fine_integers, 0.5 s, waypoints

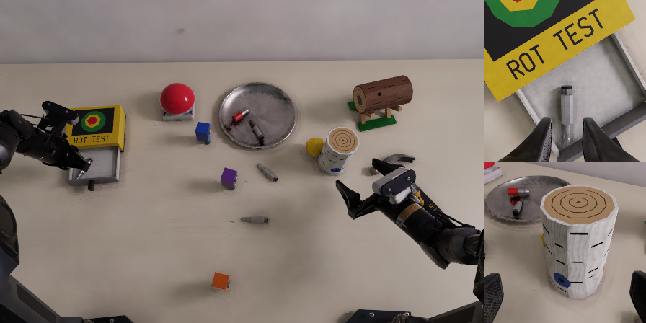R 329 -256 100, 79 46 -40, 50 -87 -1, 94. L 393 387 77, 22 -13 -97, -47 -88 1, 23. Camera 1 1 876, 43 0 -90, -2 -100 0
32934,-25612,10034,-23325,-6126,-15200,9425,39295,38702,7749,29577,-7419,3835,2267

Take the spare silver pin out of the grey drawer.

35154,-25661,9569,-23312,-5892,-15516,9483,39298,38712,7762,29577,-7420,3841,2252
